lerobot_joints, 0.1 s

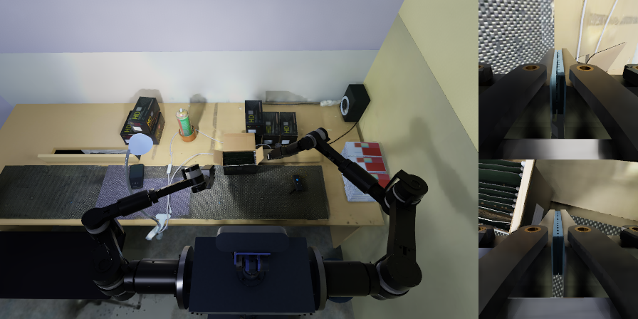R joints -7 68 -58 92 56 20, 628 -115 139, 35 35 -87, 29 -92 -26, 0. L joints 12 53 -99 140 -66 17, 566 183 121, 67 -4 -74, 74 1 67, 0. Camera -106 18 1300, 53 2 -85, 1 -100 -2
{"right_j1.pos": -6.6, "right_j2.pos": 67.8, "right_j3.pos": -58.0, "right_j4.pos": 91.7, "right_j5.pos": 55.7, "right_j6.pos": 20.4, "right_grip.pos": 0, "left_j1.pos": 12.1, "left_j2.pos": 53.4, "left_j3.pos": -98.9, "left_j4.pos": 140.0, "left_j5.pos": -65.7, "left_j6.pos": 17.0, "left_grip.pos": 0}

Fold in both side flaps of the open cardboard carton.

{"right_j1.pos": -6.7, "right_j2.pos": 68.1, "right_j3.pos": -57.5, "right_j4.pos": 92.0, "right_j5.pos": 55.7, "right_j6.pos": 19.9, "right_grip.pos": 0, "left_j1.pos": 12.3, "left_j2.pos": 53.1, "left_j3.pos": -99.0, "left_j4.pos": 140.5, "left_j5.pos": -65.3, "left_j6.pos": 16.9, "left_grip.pos": 0}
